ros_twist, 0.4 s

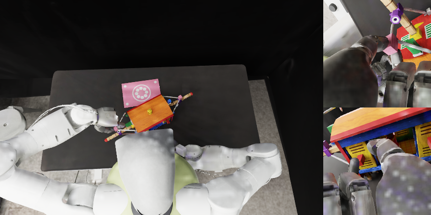R 290 -10 119, 74 63 25, 49 -75 44, 26, tips -41 -75 199, -37 -106 197, -20 -74 103, 1 -77 96, 20 -84 87. L 318 177 194, -7 -7 -100, 49 -87 2, 13, tips -41 82 195, -40 104 196, -20 74 102, 0 76 96, 18 82 86. Camera 58 -20 1217, 33 -2 -94, -3 -100 1

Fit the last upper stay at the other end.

right_twist: {linear: {x: -0.009, y: 0.022, z: -0.015}, angular: {x: 0.08, y: 0.15, z: -0.01}}
right_gripper: {position: 0.028}
right_thumb: {thumb_x: 0.000, thumb_y: 0.000, thumb_z: 0.000}
right_index: {index_x: 0.000, index_y: 0.000, index_z: 0.000}
right_middle: {middle_x: 0.000, middle_y: 0.000, middle_z: 0.000}
right_ring: {ring_x: 0.000, ring_y: 0.000, ring_z: 0.000}
right_little: {little_x: 0.000, little_y: 0.000, little_z: 0.000}
left_twist: {linear: {x: 0.000, y: 0.001, z: -0.001}, angular: {x: 0.00, y: 0.00, z: 0.00}}
left_gripper: {position: 0.000}
left_thumb: {thumb_x: 0.000, thumb_y: 0.000, thumb_z: 0.000}
left_index: {index_x: 0.000, index_y: 0.000, index_z: 0.000}
left_middle: {middle_x: 0.000, middle_y: 0.000, middle_z: 0.000}
left_ring: {ring_x: 0.000, ring_y: 0.000, ring_z: 0.000}
left_little: {little_x: 0.000, little_y: 0.000, little_z: 0.000}
